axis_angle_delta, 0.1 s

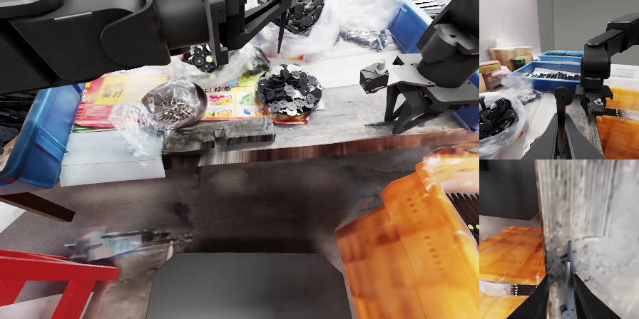R 450 -234 14, -7 2 -100, 99 10 -7, 25. L 492 -18 175, 30 -95 1, -95 -30 0, 7. Base. Camera 216 26 292, 50 1 -87, 1 -100 0

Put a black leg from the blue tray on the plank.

right rotation: -0.03 -0.83 -0.56 0.1; gripper: 2.6
left position: 0.0 0.0 0.0; rotation: 0.51 0.37 0.77 0.1; gripper: 0.2
base: 0.0 0.0 0.0
